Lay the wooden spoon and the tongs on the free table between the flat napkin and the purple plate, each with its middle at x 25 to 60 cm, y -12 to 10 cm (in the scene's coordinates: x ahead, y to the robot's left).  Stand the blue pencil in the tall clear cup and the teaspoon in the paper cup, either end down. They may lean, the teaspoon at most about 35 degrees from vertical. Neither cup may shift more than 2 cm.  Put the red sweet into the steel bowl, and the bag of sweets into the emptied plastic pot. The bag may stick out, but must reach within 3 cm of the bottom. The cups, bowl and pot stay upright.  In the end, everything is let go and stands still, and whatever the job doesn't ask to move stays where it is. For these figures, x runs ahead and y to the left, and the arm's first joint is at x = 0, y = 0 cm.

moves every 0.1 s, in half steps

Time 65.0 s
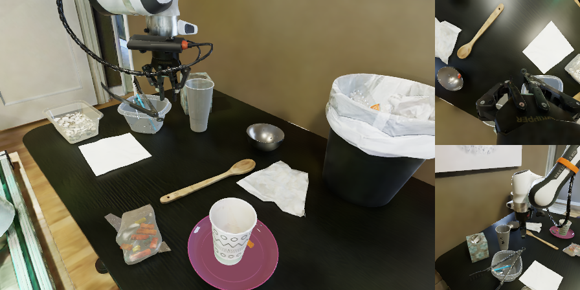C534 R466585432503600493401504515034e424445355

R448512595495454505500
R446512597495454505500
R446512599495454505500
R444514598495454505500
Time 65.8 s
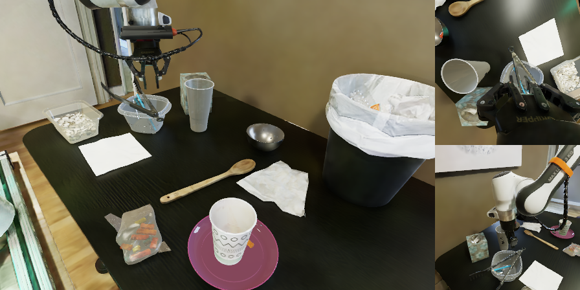C534 R450585452505599490403503478034e424451364

R474532561497470506500
R475530555497474506500
R478530549497478506500
R481530545497480506500
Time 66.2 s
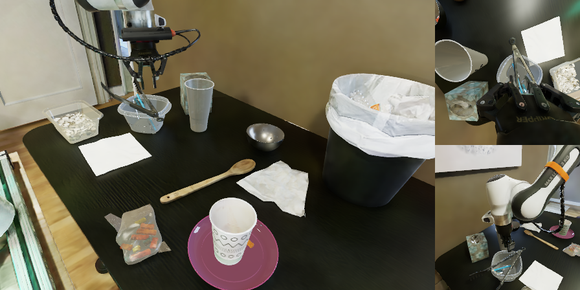C534 R447587456506599490405502469034e424453367

R483528540497482504500
R486528538497484504500
R486526536497486504500
R486526536497486504500
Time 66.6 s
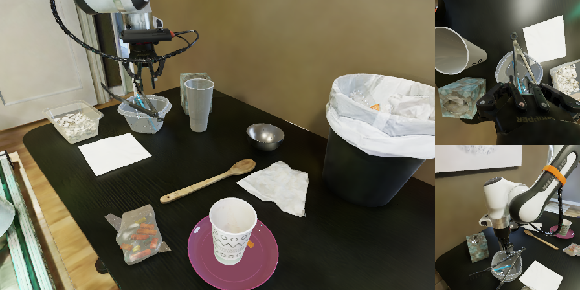C534 R445589459507599490407502463034e425455370

R486526534497486504500
R487524530497488504500
R490520527497490504500
R494518523499492504500
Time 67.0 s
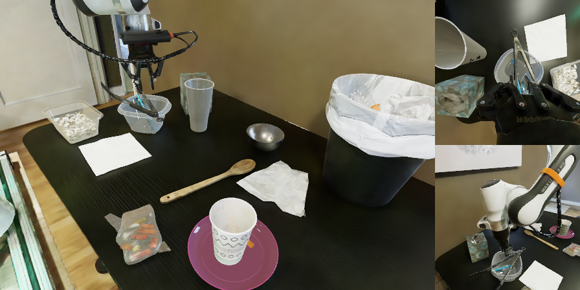C534 R444591460507599489408502460034e425457371

R497516522499492504500
R497514522499494504500
R497514522499494504500
R495514519499494504500
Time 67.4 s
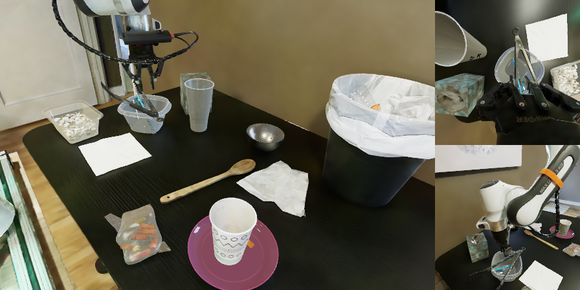C534 R444591462507599489409502458034e425457372

R496512514
R497508508
hold
hold
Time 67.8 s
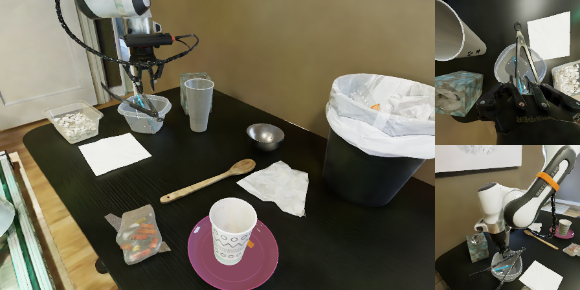C534 R443593464506599489410501457034e426460374

R500494498
R499494496
R499496496
R499496496
